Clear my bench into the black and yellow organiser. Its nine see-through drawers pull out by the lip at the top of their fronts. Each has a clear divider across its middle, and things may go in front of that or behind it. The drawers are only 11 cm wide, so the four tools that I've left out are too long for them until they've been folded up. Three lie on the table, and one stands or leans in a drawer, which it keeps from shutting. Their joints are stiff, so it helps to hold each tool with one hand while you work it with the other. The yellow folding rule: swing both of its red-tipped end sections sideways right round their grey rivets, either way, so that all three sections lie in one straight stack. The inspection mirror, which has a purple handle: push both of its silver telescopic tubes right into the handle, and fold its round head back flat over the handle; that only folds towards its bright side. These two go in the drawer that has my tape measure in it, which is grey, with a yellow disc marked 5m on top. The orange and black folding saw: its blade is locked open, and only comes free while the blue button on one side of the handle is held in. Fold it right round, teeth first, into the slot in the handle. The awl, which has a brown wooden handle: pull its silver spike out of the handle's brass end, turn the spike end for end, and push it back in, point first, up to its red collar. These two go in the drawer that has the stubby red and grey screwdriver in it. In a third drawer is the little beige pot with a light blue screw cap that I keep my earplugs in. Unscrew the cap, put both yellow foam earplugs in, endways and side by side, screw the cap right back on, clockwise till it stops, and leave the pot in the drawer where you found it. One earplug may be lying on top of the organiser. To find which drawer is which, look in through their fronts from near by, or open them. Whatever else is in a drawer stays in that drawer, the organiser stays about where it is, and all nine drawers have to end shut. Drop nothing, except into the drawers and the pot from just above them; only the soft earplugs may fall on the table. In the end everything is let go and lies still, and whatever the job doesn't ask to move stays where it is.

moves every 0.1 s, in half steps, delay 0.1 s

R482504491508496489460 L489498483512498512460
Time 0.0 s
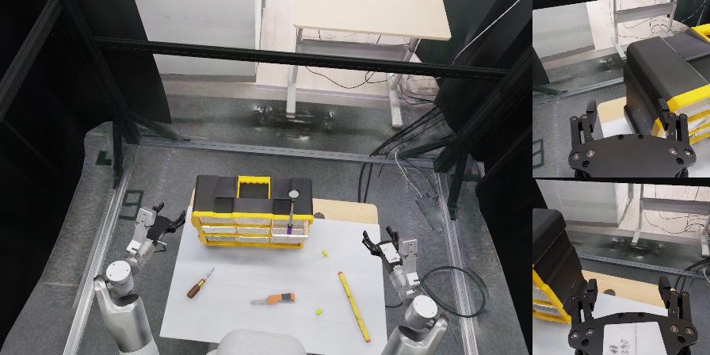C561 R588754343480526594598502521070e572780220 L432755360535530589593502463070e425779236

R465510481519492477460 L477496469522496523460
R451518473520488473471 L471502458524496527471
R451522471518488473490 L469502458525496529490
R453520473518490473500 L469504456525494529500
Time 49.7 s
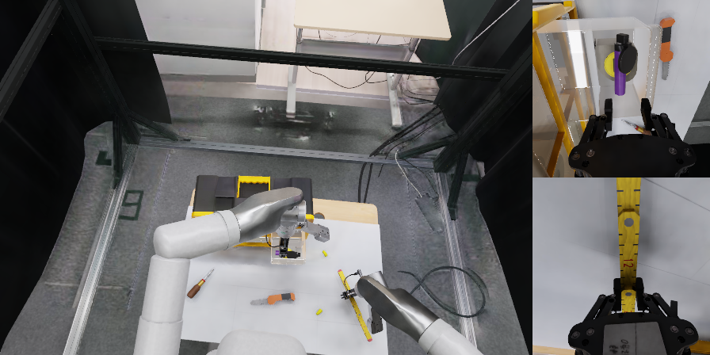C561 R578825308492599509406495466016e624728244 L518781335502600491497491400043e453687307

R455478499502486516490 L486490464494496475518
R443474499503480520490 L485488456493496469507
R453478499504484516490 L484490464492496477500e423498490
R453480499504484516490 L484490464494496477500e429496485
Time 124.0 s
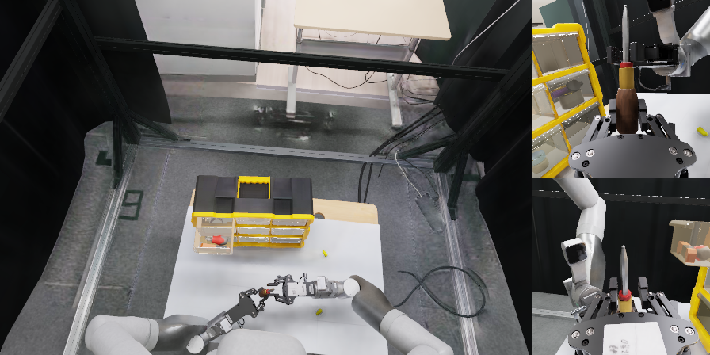C561 R505780303403476494497491600024e608751257 L505795303581469550557522421024e399757269

R487496496
R493498495500500500476
R497500494500500500476
R499502496498500500486
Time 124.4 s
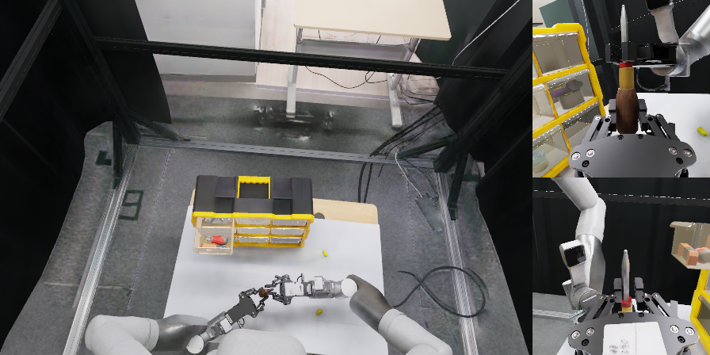C561 R503780303403476494496491600011e607751257 L505795304581469550557522421024e399757269

R502502502498500498494
R502502500500500498494
R502502500500500500494
hold
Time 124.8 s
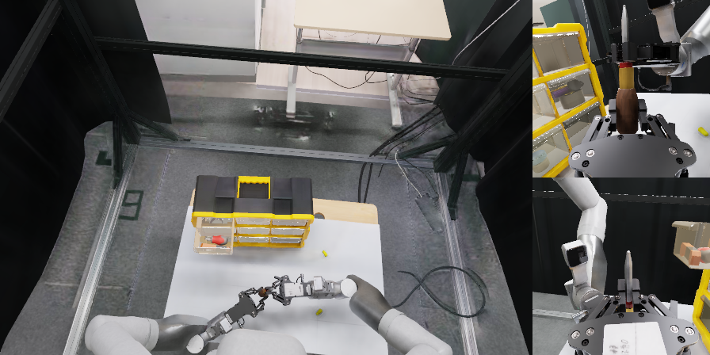C561 R503780303403476494496491600007e607751257 L505795304581469550558522421024e399757269

hold
hold
hold
R506486499
R510468498
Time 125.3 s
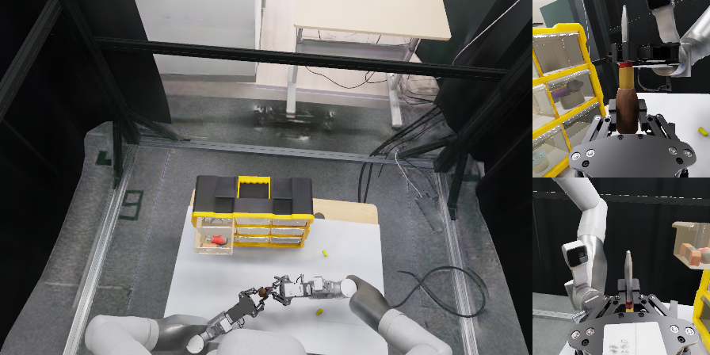C561 R503780302403476494496492600007e608750257 L505795303581469550557522421024e399757269

R512456500
R512452500 L498502502
R508470501 L498502502
R504486497 L498502502
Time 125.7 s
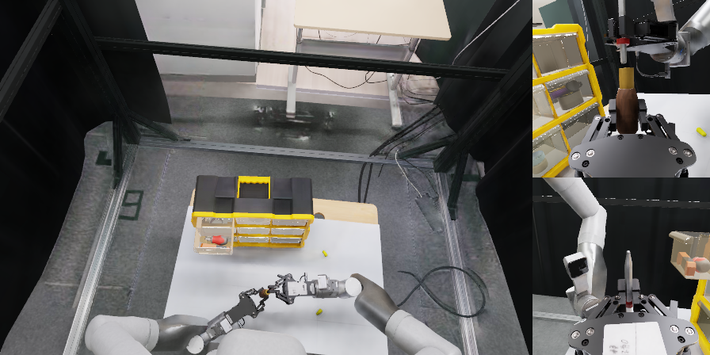C561 R505773302403476495496492600007e611747255 L505795303581469550557522421024e399757269

R499496496
R499498496
R498498498
R500498498
hold
R497498496
R497498496
R499498496
R499498496
R499498496
R499498496
R499498496
R497498496
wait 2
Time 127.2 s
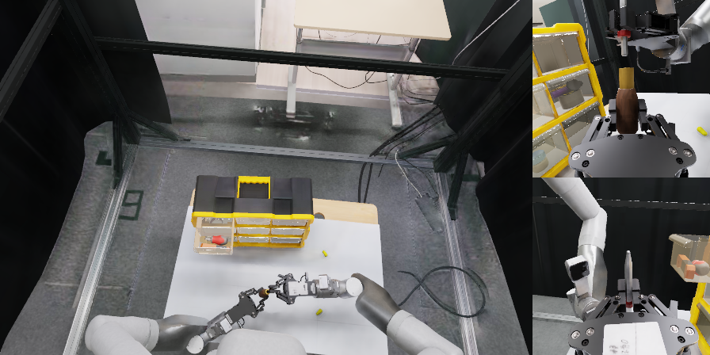C561 R505772302403476494496492600007e612746255 L505795303581469550557522421024e399756269

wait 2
R501506508513508492494 L499498504489500506490
R505512517526514484494 L497498507479500511490
R510508523532516483494 L494494503476502514490
R508508523532516483494 L494494501476502514490
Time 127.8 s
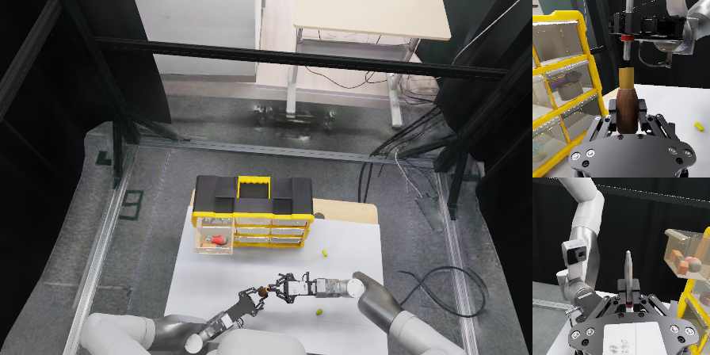C561 R506774304401484498501480598007e613744254 L504796305582479553557517419024e396753270

R507508521532516483494 L494492503476502514490
R507508521532516483494 L494494503476502516490
R507508521530516483494 L494492503476502516490
R507510521530516483494 L494492503476502514490
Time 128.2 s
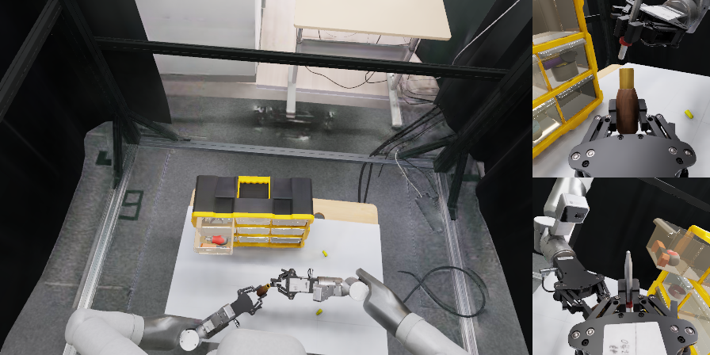C561 R507777309400497507508457590007e616742251 L503796305584498555555508417024e390744271

R507510521530516483494e510502470 L495492505476502514490
R505510519530516483494e508504470 L495492505476502514490
R505510519530518483494 L495490505476502514490e473462482
R507510519530516483494 L495490505476502514490e475464480
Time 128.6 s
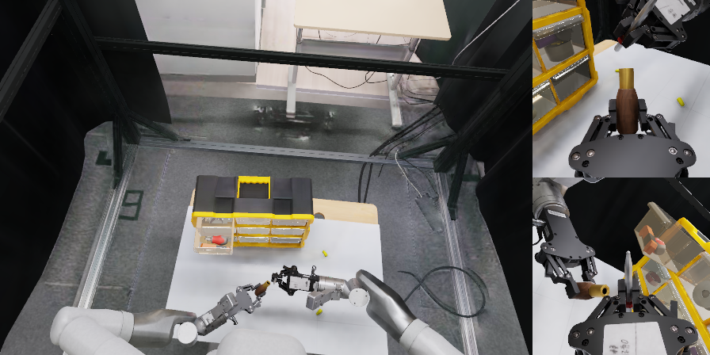C561 R508779313402506517510439579007e618742246 L503796306584514553554500416024e386736271

R507510519530516483494 L493488507478500514490
R507510519530516483494 L495488507478502514490
R505510517530516483494 L497488507478502512490
R505510517530516483494 L496486511478502512490
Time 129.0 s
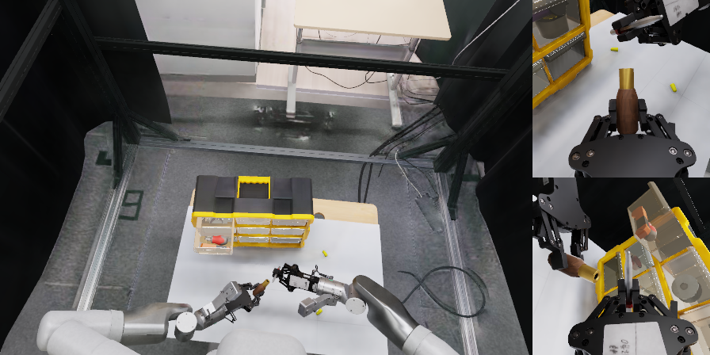C561 R509782318406514533509420559007e619741242 L501796307581535547553488416024e382729268

R505510517530516483494 L495488509478502514490
R507512517530516483494 L495486509478502514490
R505512517530514483494 L497488507478502514490
R505512517528514484494 L497488509478502514490
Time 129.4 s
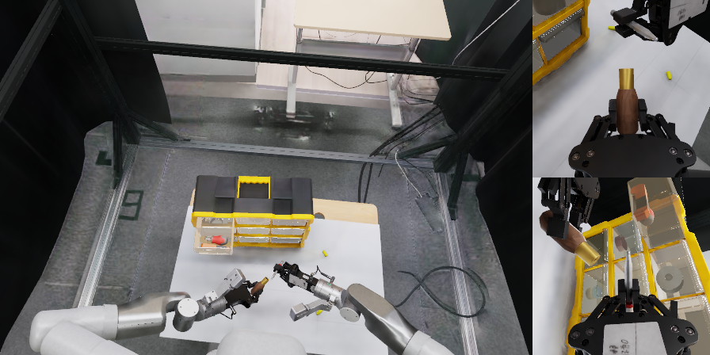C561 R511784322413517547503408538007e619741240 L500796308577551538554479419024e380724268

R503510518528516484494 L499488508478502514490
R500512514530516483494 L500486510478502514490
R500512510526514486494e490524489 L501486508481502511490
R499512508521510489494e488524490 L500488510485502510490
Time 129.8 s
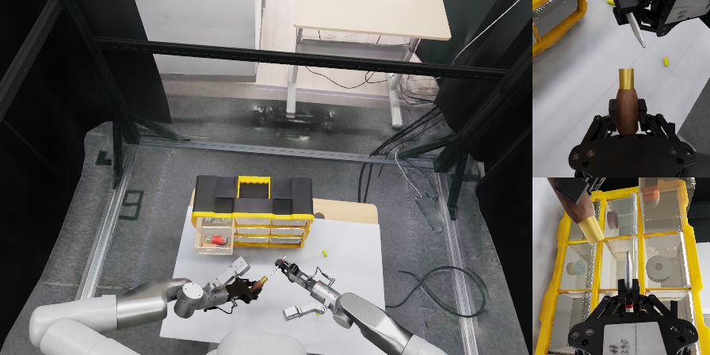C561 R512786327422516560493402517007e619743239 L499795308571565527556470423024e381721271

R500508510517508491494 L497494509487500508490
R501506506509506495494 L499494508495500505490e503504506
R501506506509506495494 L499496504493500505490
R501506508513506492494 L498498500487502506490
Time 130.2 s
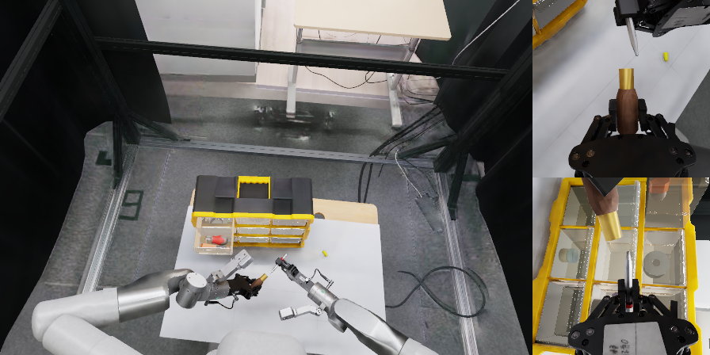C561 R513788329426514566487401507007e617747238 L498794309568570521558467425024e382720273

R499508508515508492494 L499496504487502508490
R501510508515508492494 L499494508491500505490
R498510500508504497494 L501496506
R500506498
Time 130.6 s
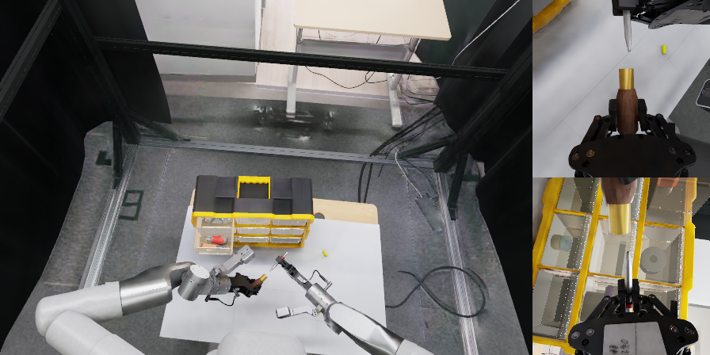C561 R513788330430511571482402497007e616749238 L498794310565575515559463428024e383720275

R500504498
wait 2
R497506496
R493508495
R493506495
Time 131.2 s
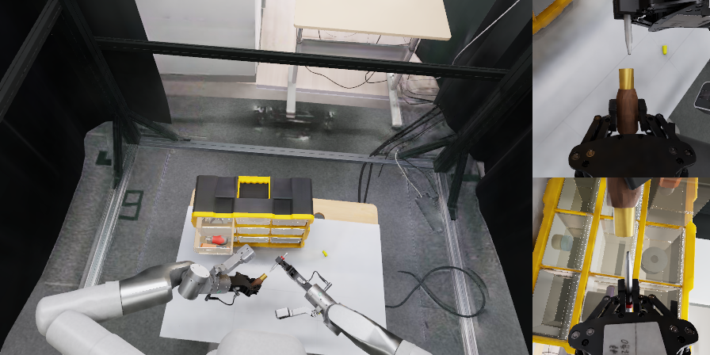C561 R513789330431511571482402497007e615749238 L498794310565575515559463428024e384720276

R493506495502502500494
R493508493
R493508491
R493506493
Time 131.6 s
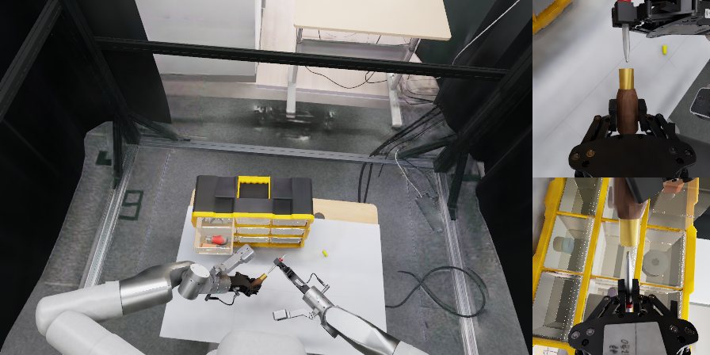C561 R511790329431510572482402496007e615750238 L498794310565575515559463428024e384720276

R491504493
R491502491
R491502491
R488502490
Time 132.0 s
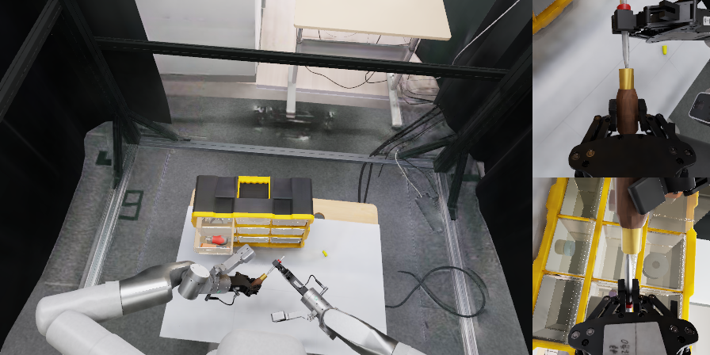C561 R510791328431510572482402496007e614751238 L498794310565575515559463428024e384720276

R488504490
R488504488
R490504489
R488504490
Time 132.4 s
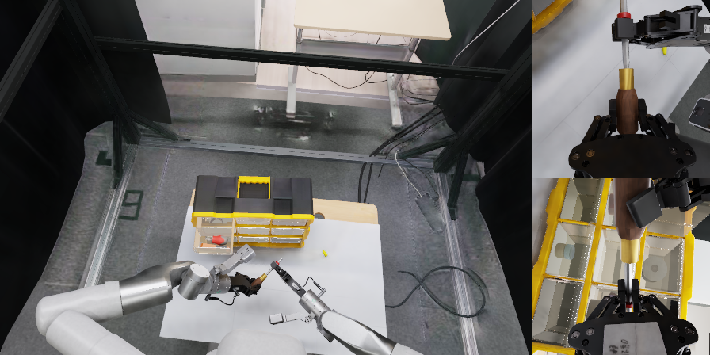C561 R508791326431509572482402496007e613752237 L498794310565575515559463428024e384720276

R488506490
R488506488
R490506487
R490506487
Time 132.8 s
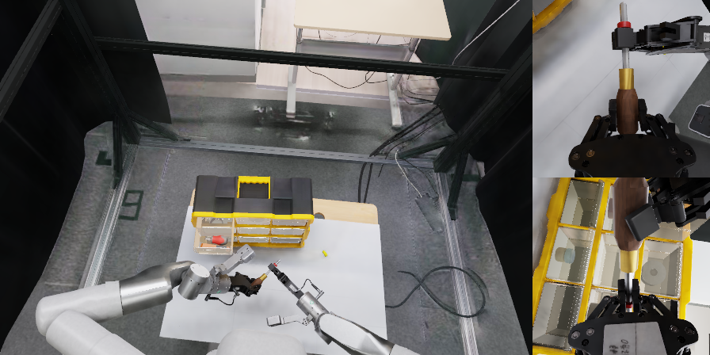C561 R506791325431509572482402495007e613753237 L498794310565575515559463428024e384720276

R488506488
R488506486
R488506486
R485506484
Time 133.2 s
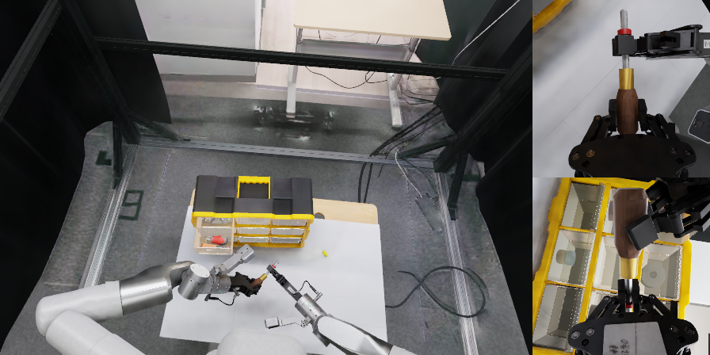C561 R505791324432509573482402495007e612753237 L498794310565575515559463428024e384720276

R483506484
R485506484
R488504486
R488504486 L502496502
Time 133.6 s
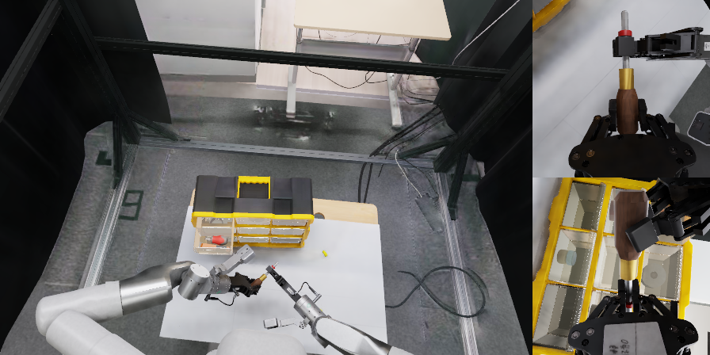C561 R505792323433510573481402495007e612754237 L498794310564575514559463428024e384720276

R488504486 L502496502
R488504486 L502496502
R488504486 L502496502
R488504486 L502496502
R488504486 L502496502
R483504484 L502496502
R481504481 L502496502
R481504481 L502496502
R483504480 L504496501
R483504480 L505494503
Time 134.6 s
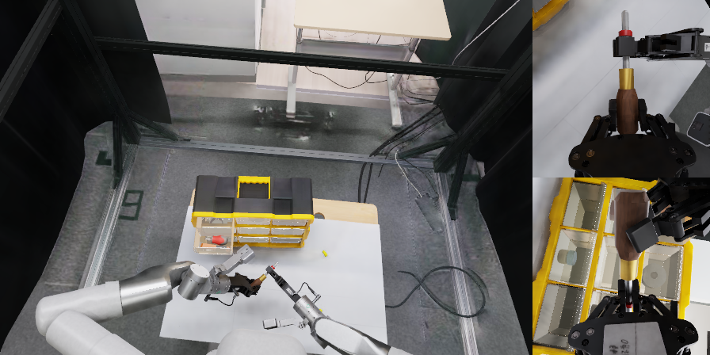C561 R505792323433510574481402495007e612754237 L497794309564575514559463428024e383720276

R483504480 L505494503
R483502482 L505494503
R483502482 L505494503
R483502482 L505494503
R483502482 L505494503
R491502491 L505494503
R500500498 L505494503
R500500498498496500517 L505494503
R499500496500498500517 L505494503
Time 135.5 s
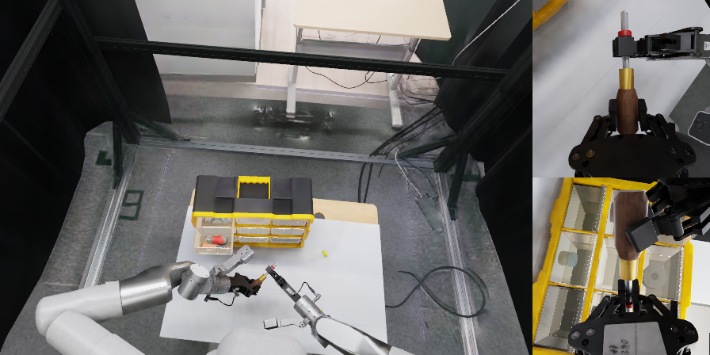C561 R505792323432510573481402496007e612754237 L498794309564575514559463428024e383720276

R497500496500500500514 L502496502
hold
hold
hold
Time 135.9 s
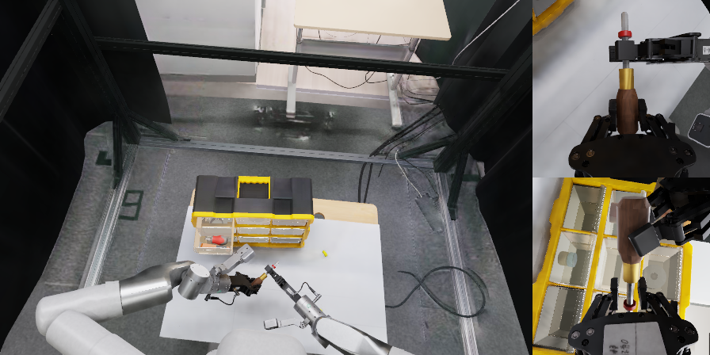C561 R505792323432510573481402496022e612754237 L498793310565575515559463428024e383720276

hold
R521496519
R538494537
R545492544
R526494524502500498486
R511496508500500498486
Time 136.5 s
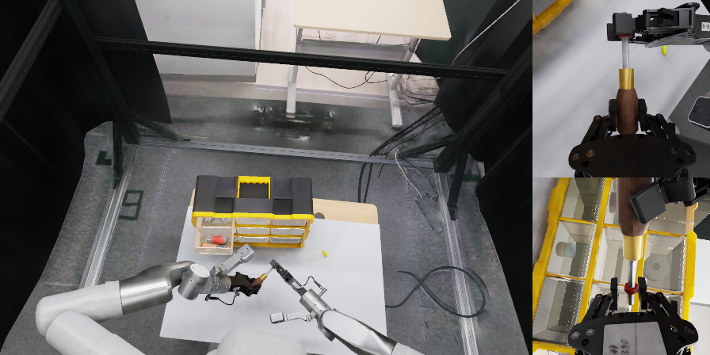C561 R510791327432510572482402496020e614752238 L498793310565575515559463428024e383720276

R507498503500500500490
R502500502
R505502503
R505502503
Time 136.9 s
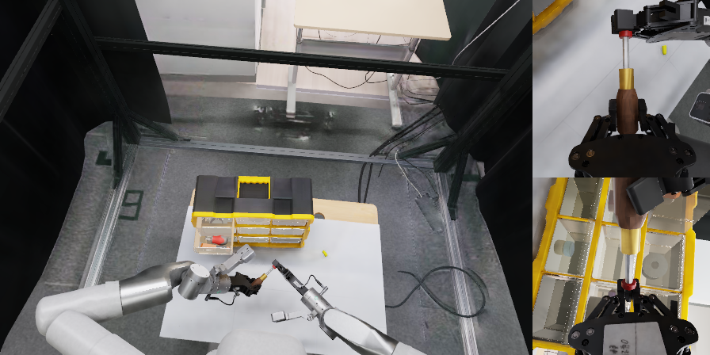C561 R510790328431510572482402496008e614751238 L498793310565575515559463428024e383720276

R505502503
R495504493
R483506484
R486506486
R483506482
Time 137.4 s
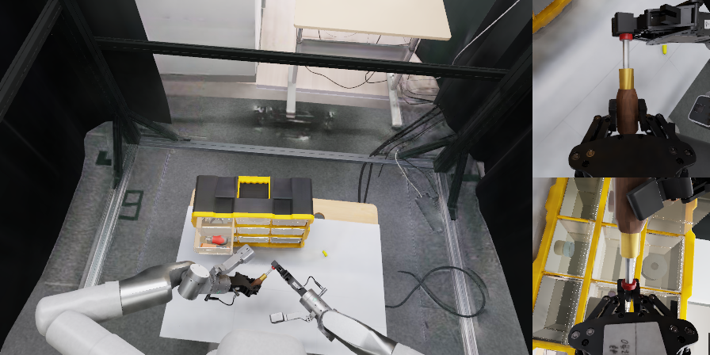C561 R509791327432510573481402496008e614752237 L498794310565575515559463428024e383720276

R483506484
R481506481
R488506486
R490506487
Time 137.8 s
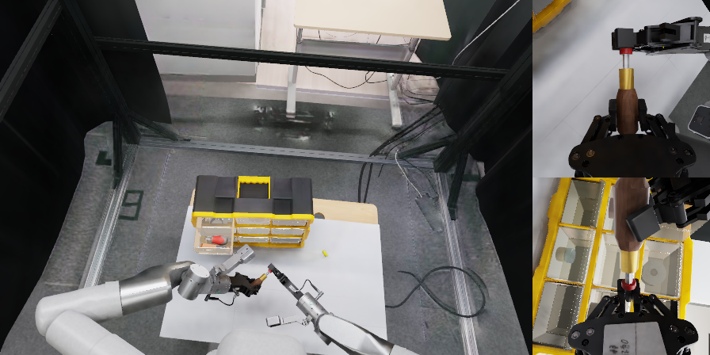C561 R506791324432510573481402496008e613753237 L498794310565575515559463428024e383720276

R488504490
R486504488
R488504486
R488504486
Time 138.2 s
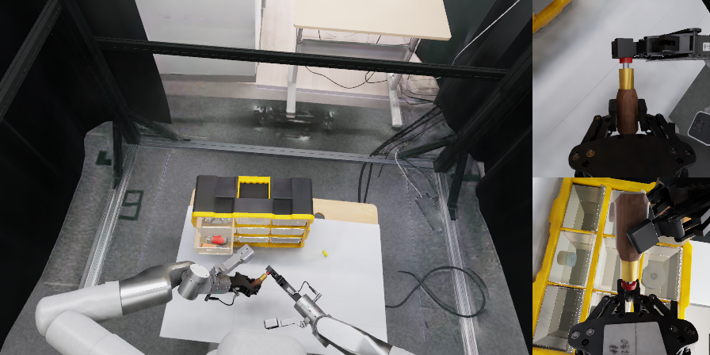C561 R505792323432510573481402496008e612754237 L498794310565575515559463428024e383720276

R490504489
R493504493
R495504495
R495504495
